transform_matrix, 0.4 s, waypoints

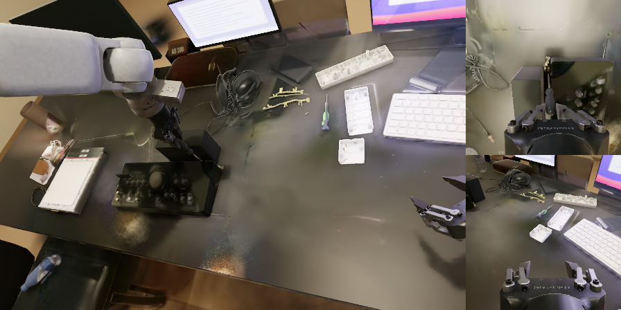R 397 -256 157, 61 48 -64, 62 -79 0, 61. L 503 311 161, 4 24 -97, -100 -2 -5, 19. Camera 146 -206 710, 44 48 -76, 23 -88 -41
right matrix: 0.501 0.618 0.606 0.397 0.393 -0.787 0.476 -0.256 0.771 -0.001 -0.637 0.157; gripper: 0.061
left matrix: 0.033 -0.999 0.044 0.503 -0.969 -0.021 0.245 0.311 -0.244 -0.050 -0.969 0.161; gripper: 0.019

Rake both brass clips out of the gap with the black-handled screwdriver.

right matrix: 0.501 0.618 0.606 0.397 0.393 -0.786 0.477 -0.255 0.771 -0.001 -0.637 0.158
left matrix: 0.036 -0.998 0.047 0.507 -0.969 -0.023 0.244 0.293 -0.243 -0.054 -0.969 0.162; gripper: 0.000
